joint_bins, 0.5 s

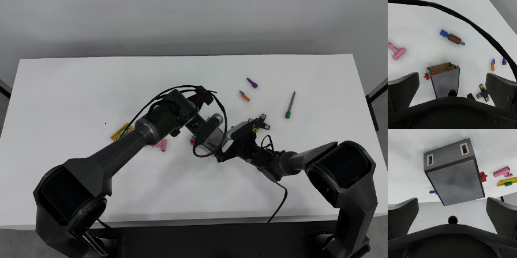R joints 25 120 -37 -13 -44 15, 338 -43 97, 59 58 -56, -59 78 18, 99. L joints -42 105 -82 19 51 88, 364 61 241, 42 -8 -90, 59 -73 34, 98. Camera 20 38 954, 38 2 -93, -1 -100 -2

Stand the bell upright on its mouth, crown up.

122 143 117 103 122 106 255 128 128 128 128 128 128 253
